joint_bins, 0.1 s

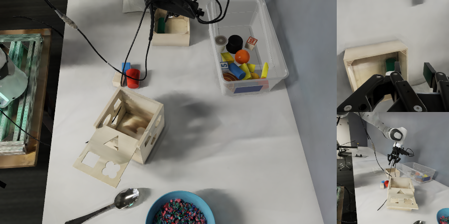R joints -6 15 12 -104 6 105 -75, 554 83 144, -27 14 -95, -94 17 29, 40. Camera 530 -640 884, 3 46 -89, 100 -7 0

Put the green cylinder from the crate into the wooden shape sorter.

131 135 128 135 126 125 130 116
